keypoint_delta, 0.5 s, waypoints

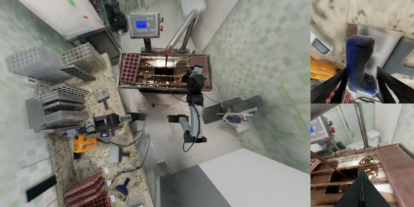R 219 602 308, -1 38 93, 98 19 -7, 0. L -564 901 -152, -15 96 -23, 93 22 30, 63. Camera 957, -3 99 12, 100 3 0

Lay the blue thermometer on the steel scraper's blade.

R504503479520518493520512492 L499518495462491487537509513
